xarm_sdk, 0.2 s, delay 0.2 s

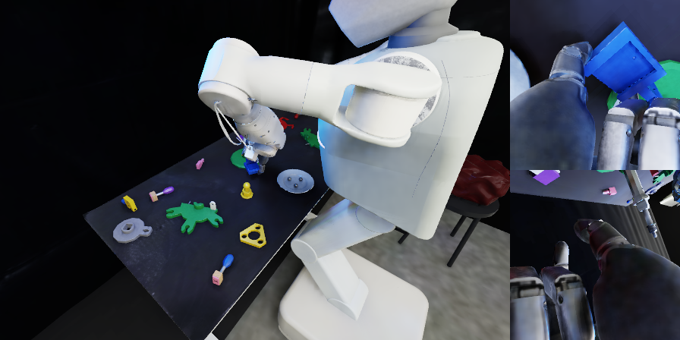R 536 -241 183, 27 58 -77, -96 12 -24, 19, tips -45 -80 199, -43 -106 199, -26 -75 100, -5 -78 93, 13 -85 83. L 408 76 43, 16 21 -96, 87 -48 4, 62, tips -50 62 199, -52 136 200, -25 77 99, -4 79 94, 15 84 84. Camera -80 660 622, 51 -60 -62, -77 -64 0
right.set_servo_cartesian([535.7, -241.1, 182.7, -162.3, 36.4, -86.6])
right.set_gripper_position(168)
right.move_thumb(-44.8, -79.9, 199.2)
right.move_index(-42.6, -106.4, 198.6)
right.move_middle(-25.6, -75.5, 100.2)
right.move_ring(-4.6, -77.8, 93.4)
right.move_little(13.4, -84.6, 83.3)
left.set_servo_cartesian([408.5, 76.2, 43.3, 177.5, -15.1, 61.8])
left.set_gripper_position(547)
left.move_thumb(-50.3, 62.1, 199.1)
left.move_index(-51.7, 136.4, 199.9)
left.move_middle(-24.6, 76.7, 99.3)
left.move_ring(-4.4, 78.7, 94.3)
left.move_little(14.9, 84.1, 84.1)

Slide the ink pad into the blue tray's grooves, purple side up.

right.set_servo_cartesian([535.6, -240.9, 182.6, -162.3, 36.5, -86.7])
right.set_gripper_position(191)
right.move_thumb(-44.7, -80.2, 199.1)
right.move_index(-42.5, -106.0, 198.4)
right.move_middle(-25.7, -75.5, 100.1)
right.move_little(13.4, -84.7, 83.3)
left.set_servo_cartesian([404.7, 67.3, 43.9, 177.5, -15.4, 66.9])
left.set_gripper_position(466)
left.move_thumb(-50.5, 61.5, 199.1)
